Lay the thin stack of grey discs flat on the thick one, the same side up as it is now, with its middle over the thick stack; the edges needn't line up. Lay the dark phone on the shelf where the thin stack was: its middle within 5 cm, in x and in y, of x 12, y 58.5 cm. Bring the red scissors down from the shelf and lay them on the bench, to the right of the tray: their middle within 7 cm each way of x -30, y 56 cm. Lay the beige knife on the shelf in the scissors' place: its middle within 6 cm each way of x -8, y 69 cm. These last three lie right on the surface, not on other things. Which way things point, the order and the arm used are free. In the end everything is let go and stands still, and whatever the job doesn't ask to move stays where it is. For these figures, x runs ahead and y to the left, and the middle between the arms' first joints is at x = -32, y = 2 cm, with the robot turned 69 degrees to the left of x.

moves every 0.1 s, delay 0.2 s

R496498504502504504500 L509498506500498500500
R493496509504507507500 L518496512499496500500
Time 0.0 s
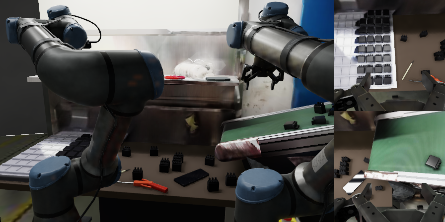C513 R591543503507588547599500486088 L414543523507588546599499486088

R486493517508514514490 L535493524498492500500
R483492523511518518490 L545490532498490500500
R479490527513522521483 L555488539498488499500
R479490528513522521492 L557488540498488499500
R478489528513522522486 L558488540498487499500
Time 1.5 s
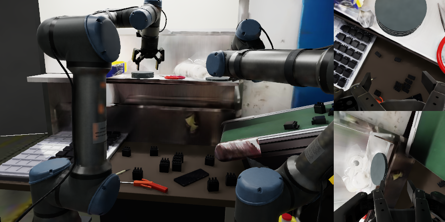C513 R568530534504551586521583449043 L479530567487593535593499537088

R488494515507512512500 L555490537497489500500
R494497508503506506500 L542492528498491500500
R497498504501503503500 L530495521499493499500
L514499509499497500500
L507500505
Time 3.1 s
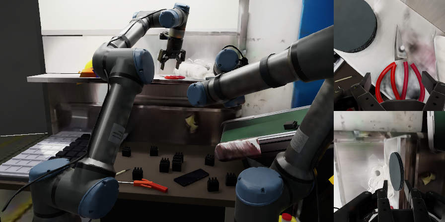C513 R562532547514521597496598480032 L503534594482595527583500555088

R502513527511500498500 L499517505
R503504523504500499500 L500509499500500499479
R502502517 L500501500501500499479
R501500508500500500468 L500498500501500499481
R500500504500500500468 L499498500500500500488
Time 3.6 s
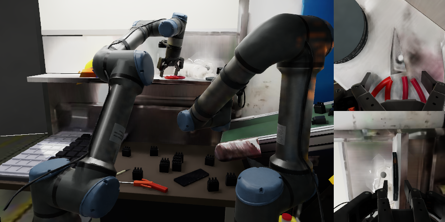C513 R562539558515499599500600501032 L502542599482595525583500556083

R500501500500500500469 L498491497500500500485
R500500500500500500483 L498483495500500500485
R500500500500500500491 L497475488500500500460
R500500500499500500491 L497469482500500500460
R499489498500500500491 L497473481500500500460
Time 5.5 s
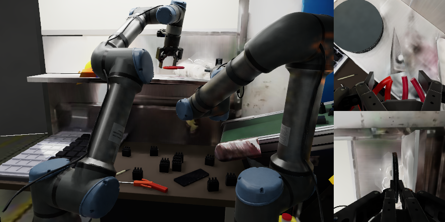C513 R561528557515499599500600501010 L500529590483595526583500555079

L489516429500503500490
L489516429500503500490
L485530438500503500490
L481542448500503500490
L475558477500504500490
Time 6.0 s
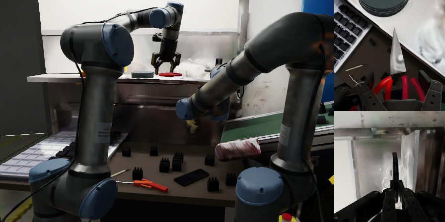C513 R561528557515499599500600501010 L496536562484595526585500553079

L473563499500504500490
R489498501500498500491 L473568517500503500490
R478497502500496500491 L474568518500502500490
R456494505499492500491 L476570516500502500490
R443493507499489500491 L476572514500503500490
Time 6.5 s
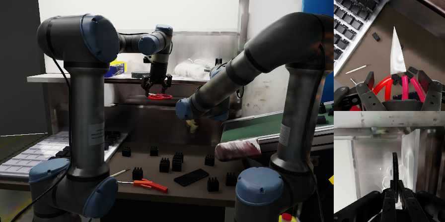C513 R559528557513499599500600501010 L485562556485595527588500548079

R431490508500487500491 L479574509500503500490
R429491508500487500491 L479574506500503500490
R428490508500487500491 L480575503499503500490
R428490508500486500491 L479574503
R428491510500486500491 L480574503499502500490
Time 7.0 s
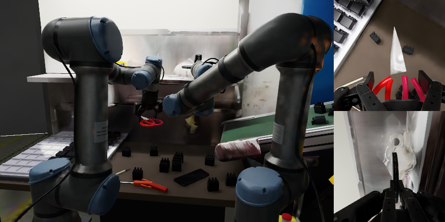C513 R532524561496500600500600500010 L475595561486595529590500544079

R428492512500486500491 L481574503500502500490
R429495518500486500491 L486571502
R431497523500486500491 L490567501500502500490
R436501530500486499491 L496558500
R442503534500487499491 L498551500
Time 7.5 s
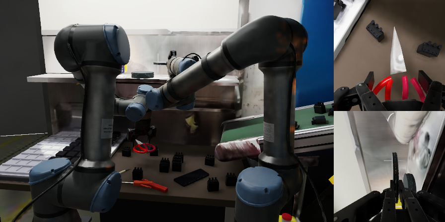C513 R499520567474499597499600501010 L467627562487595529591500541079

R458504530500490500491 L500535500
R471504523499493500491 L499524499
R488503511 L499511499
R494502505 L500506500
L500502500499500500514
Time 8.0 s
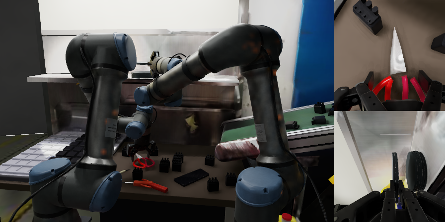C513 R479521579459500591500600500010 L466644562488595529592500540079

L500501501499500500509
L500501501499500500509
L500501501500500500507
hold
hold
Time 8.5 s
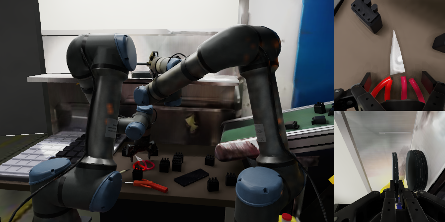C513 R478521580458500591500600500010 L466645562488595529591500540087

hold
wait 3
R498506505
R496512510
R494520516
R493523517
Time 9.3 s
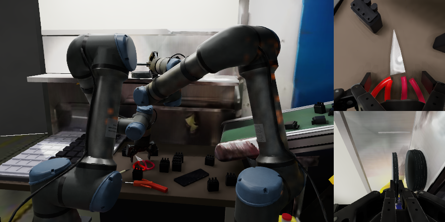C513 R477523581458500591500600500010 L466645562488595529592500540087

R495521512
R497516506
R500507502
R500504501
R501500500500500500514
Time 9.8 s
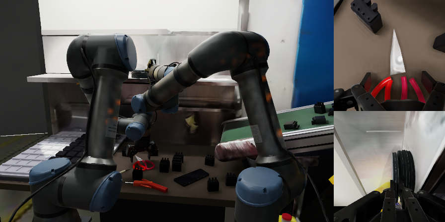C513 R475531586458500591500600500010 L466645562488595529592500540087

R501500500500500500512
R501500500500500500512
hold
hold
hold
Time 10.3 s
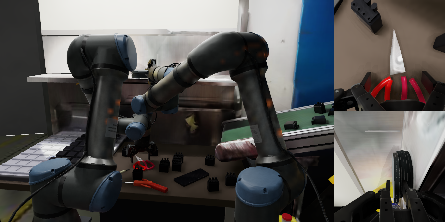C513 R475531586458500591500600500022 L466645562488595529592500540087

hold
R506500489
R511500478
R518516465496502494506 L499488501
R522532460492504488506 L499477501
R526551458487507481513 L495455499501501500500
R526556460486507479508 L492442497501502500500
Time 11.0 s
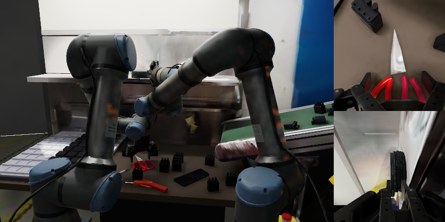C513 R480535578459505591504600497024 L466644562487595528592500540087

R526560461485508477514 L481433489502505500500
R526560461485507478508 L474435482503508500500
R526560461485508478514 L467438475504510500500
R526561461484507478508 L467440473504511500500
R526560461484508477515 L466441473504511500500
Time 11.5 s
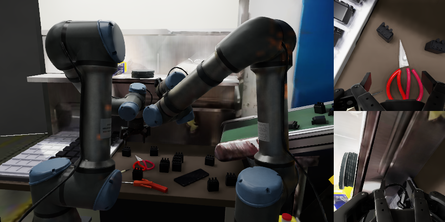C513 R492561560477537590534590472041 L459619557489594531594499534087

R527560460484507477508 L466441472504511501500
R527559461485508478515 L467443474503510501500
R527559460485507478508 L468445475503509501500
R527559461485508478514 L475458481503507500500
R527560460485507477508 L482467486503505500500
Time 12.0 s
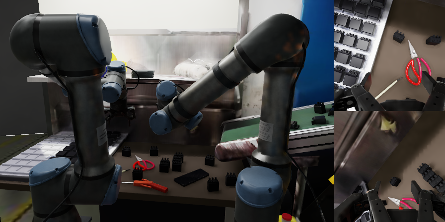C513 R504589542505562578557562447060 L443593545495593537598499517087

R527560461485508478515 L492484493501503500500
R526561460484507477508 L496492497
R525558461484507478514 L500498501
R524556463485507479508 L500498501
R519543471489506484510
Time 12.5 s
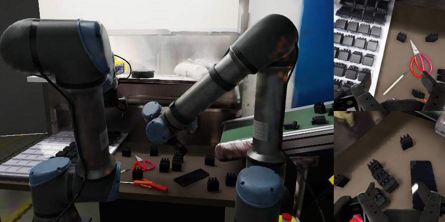C513 R516617523538571559565524428078 L437583541497592539599499511087

R514532479492504488500
R505514490496502494500
R501506496498500498500
hold
hold
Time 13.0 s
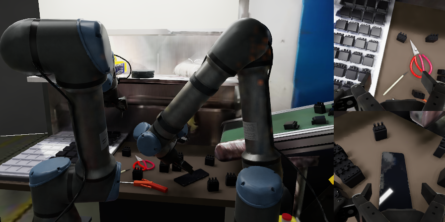C513 R523632513556569545562500422088 L437582541497592540599499511087

hold
hold
R506509505
R511518510
R519527515
R520530516
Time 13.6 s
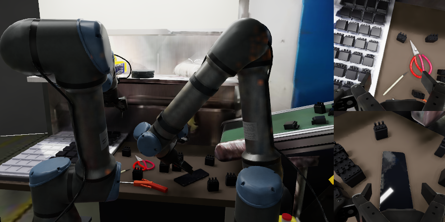C513 R524634514555570545563501422088 L437582541497592540599499511087

R518524513
R512517509
R506507504500501499473
R504504502500501499473
R501500501500501500473
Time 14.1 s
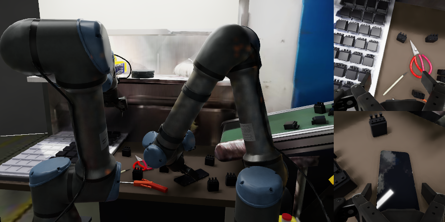C513 R531644519556570545563501422088 L437582541497592540599499511087

R501500501500500500487
R500500500500500500490
R500500500500500500490
R500489500500500500482
R500478500500500500482
R499459500500500500460
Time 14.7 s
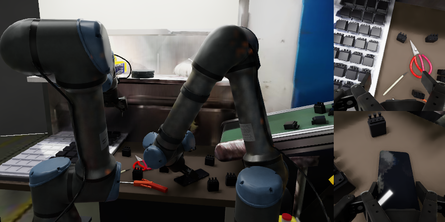C513 R531644520556569545562500422071 L437582541497592540599499511087

R499448500500500500460
R499451501501500500460
R499463501
R499483501
R499492500
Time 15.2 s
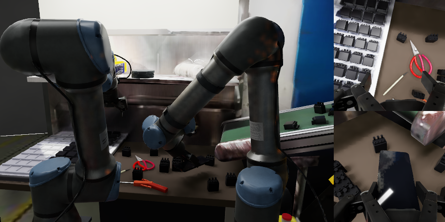C513 R531626520557569545562500422071 L437582541497592540599499511087

hold
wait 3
R501487500500499500490 L500508496500504500495
R501475501 L500515492499508500495
R505451505500498501490 L500531485498517501485
R509438509500498501490 L500540481498522501490
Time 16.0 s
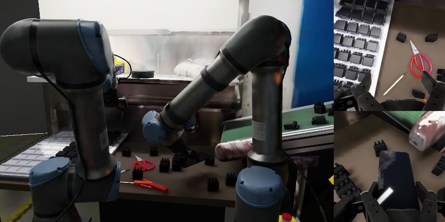C513 R531621519556569545563500422071 L437584540498592540600499509085

R518428515500497501490 L500550476497528501478
R522430519500497500490 L500552475497528501487
R528431523500497500490 L500553474497529502475
R529432524500497500490 L500553474497529502487
R530432525500497500490 L500550475497528501477
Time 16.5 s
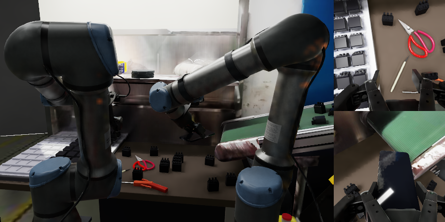C513 R538593525554569547566500425071 L438603531510593534596500471059

R529432524500497500490 L500549477497526501489
R529432524500497500490 L500537482498520501486
R530432524 L500528487498514501500
R530432525500497500490 L500513493499507500500
R530432525500497500490 L500507497
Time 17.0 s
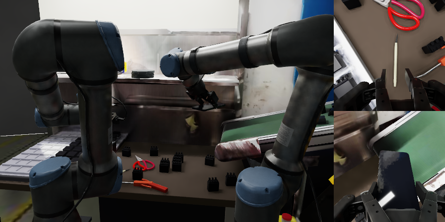C513 R551562536552570550569500428071 L438623521520595525577500437034

R530436530500496500490
R529439535500497500490
R525459551500497500490
R520476564500497500490
R514498572
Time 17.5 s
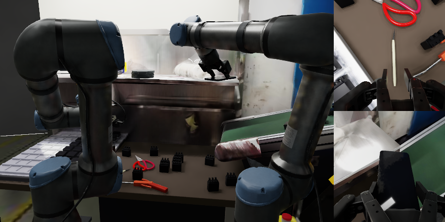C513 R564535547549570552572500431071 L438625520521595523575500433032

R511505570500497500490
R507517553
R505522538
R502523518
R502520509
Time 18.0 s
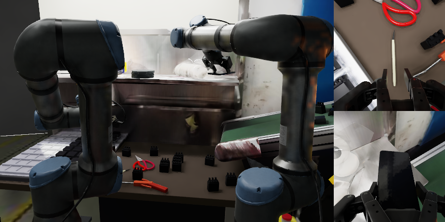C513 R571533577547569554575500434071 L438625520521595523575500433032

R501511502
R500505501
R500501501500500500514
R500501501500500500514
R500501501500500500514
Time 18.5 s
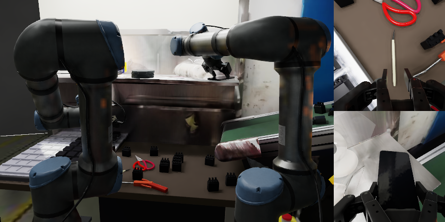C513 R571539581547570554575500434071 L438625520521595523575500433032

R500501501500500500511
R497492497
R494483492
R498472477
R505467465
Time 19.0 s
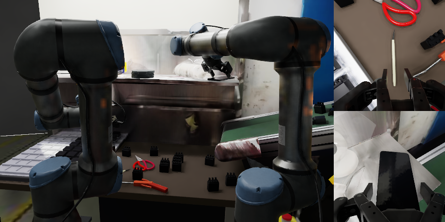C513 R571538580547570554575500434084 L438625520521595523575500433032

R521470452
R530477448
R537483447
R534484449
R527488461
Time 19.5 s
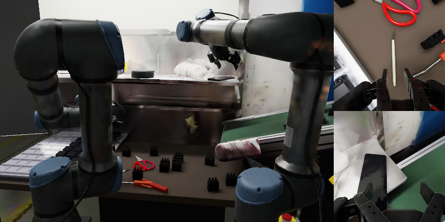C513 R577526562547569554575500434084 L438625520521595523575500433032

R519491471
R509496487
R504499494
hold
hold
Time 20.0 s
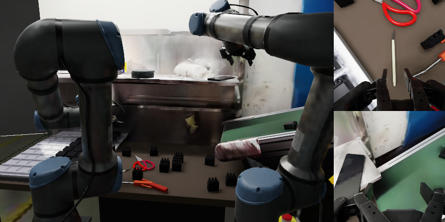C513 R587521548547569554575501434084 L438625520521595523575500433032

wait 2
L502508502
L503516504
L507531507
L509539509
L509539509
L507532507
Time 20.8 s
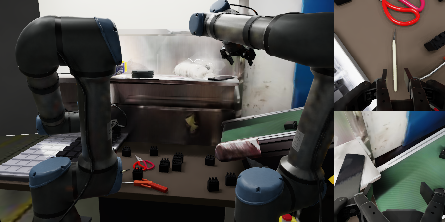C513 R587521548547569554575500434084 L439633522521595523575500433032

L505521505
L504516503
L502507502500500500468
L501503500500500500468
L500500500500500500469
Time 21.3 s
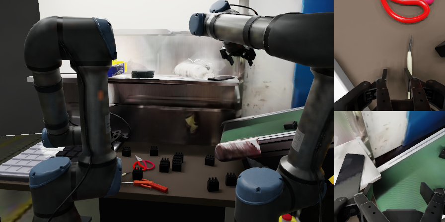C513 R587521548547569554575500434084 L442644524521595523575500433032

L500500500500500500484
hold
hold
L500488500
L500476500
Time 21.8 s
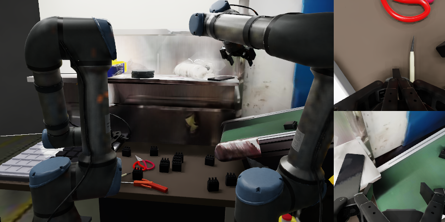C513 R587521548547569554575500434084 L442645524521595523575500433000

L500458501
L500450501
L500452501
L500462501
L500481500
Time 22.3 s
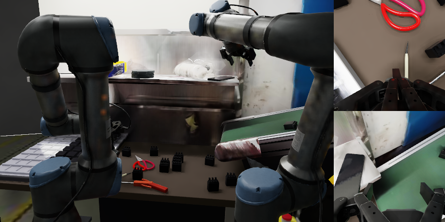C513 R587521548547569554575501434084 L442631524521595523575500433000

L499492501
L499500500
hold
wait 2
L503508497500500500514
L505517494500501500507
